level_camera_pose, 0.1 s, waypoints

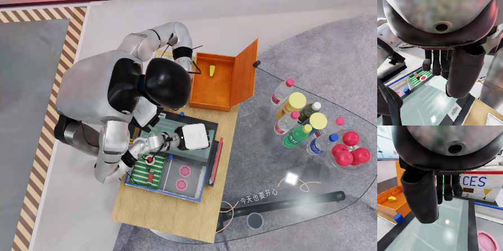R 33 1199 301, 1 96 27, 97 -8 25, 36, tips 6 85 207, -10 173 200, -14 78 131, -32 79 122, -52 87 115. L -152 1167 342, -10 97 22, 88 -2 48, 49, tips -54 -84 192, -71 -184 185, -50 -79 119, -66 -79 108, -83 -83 96. Camera 1457, 0 96 27, 100 0 0
R508800325501596527597492525036t500500500i500500500m500500500r500500500l500500500 L462792336490597522588498548049t500500500i500500500m500500500r500500500l500500500

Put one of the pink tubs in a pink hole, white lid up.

R508800326501596528597492524000 L462792335490597522588499548057t500498501i500501500
